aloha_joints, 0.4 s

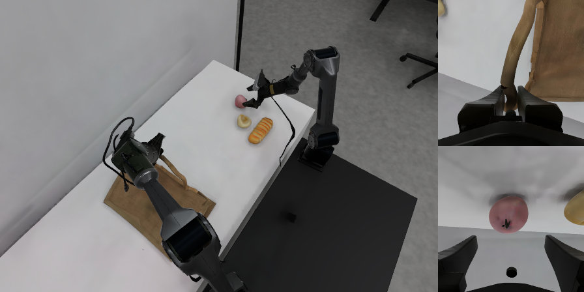R joints -46 125 -48 -74 -47 23, 395 -429 75, 77 29 -57, -36 93 0, 92. L joints -16 107 -98 -21 64 -11, 421 121 281, 25 -41 -88, 0 91 -42, 16. Camera 13 324 1021, 30 -41 -86, -81 -59 0
[-0.285, 1.872, -1.704, -0.359, 1.109, -0.200, 0.16, -0.801, 2.179, -0.844, -1.293, -0.826, 0.394, 0.93]

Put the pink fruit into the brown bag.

[-0.285, 1.872, -1.704, -0.359, 1.109, -0.200, 0.11, -0.762, 2.297, -0.893, -1.193, -0.838, 0.300, 1.00]
